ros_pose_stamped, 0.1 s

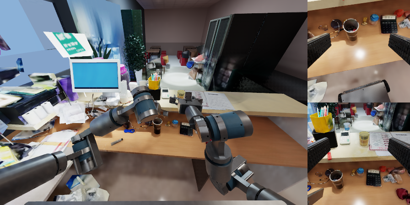R 560 -167 532, 95 -14 -30, -15 -99 0, 93. L 565 -18 394, 60 -18 -78, -28 -96 1, 92. Base. Camera 47 0 839, 83 0 -56, 0 -100 -1
right_pose: {position: {x: 0.5603, y: -0.1669, z: 0.5324}, orientation: {x: 0.803, y: -0.060, z: 0.592, w: 0.042}}
right_gripper: {position: 0.0925}
left_pose: {position: {x: 0.5654, y: -0.0180, z: 0.3936}, orientation: {x: 0.935, y: -0.130, z: 0.326, w: 0.050}}
left_gripper: {position: 0.0924}
base: {forward: 0.0000, left: 0.0000, turn_left: 0.000}

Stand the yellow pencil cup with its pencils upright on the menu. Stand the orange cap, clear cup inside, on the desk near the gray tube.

right_pose: {position: {x: 0.5603, y: -0.1668, z: 0.5324}, orientation: {x: 0.803, y: -0.061, z: 0.591, w: 0.042}}
left_pose: {position: {x: 0.5653, y: -0.0182, z: 0.3938}, orientation: {x: 0.935, y: -0.130, z: 0.326, w: 0.050}}
base: {forward: 0.0098, left: 0.0027, turn_left: 0.003}
